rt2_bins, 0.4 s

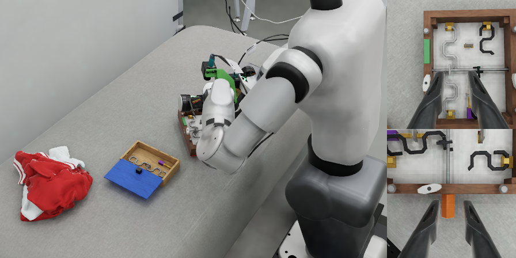R 215 -54 53, 50 36 -79, 69 -72 11, 19. L 261 16 104, 52 -46 -72, -72 -68 -9, 19. Camera -232 934 895, 38 -67 -64, -87 -50 1

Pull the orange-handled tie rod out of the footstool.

0 126 126 121 128 129 128 137 129 131 124 131 132 128 135
